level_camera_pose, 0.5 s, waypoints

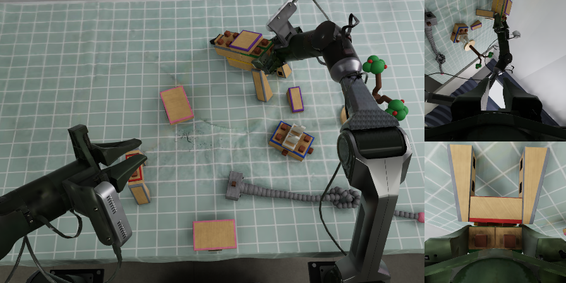R 131 750 549, -50 76 41, -60 3 -80, 63. L -118 513 192, 70 38 60, -20 -70 68, 20. Camera 856, 0 93 38, 100 0 0
R533687387450576541440503420063 L470628298570538560480430568020

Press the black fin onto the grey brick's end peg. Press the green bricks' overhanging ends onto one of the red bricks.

R533691387454581537441503420021 L471628298570539560480430568020
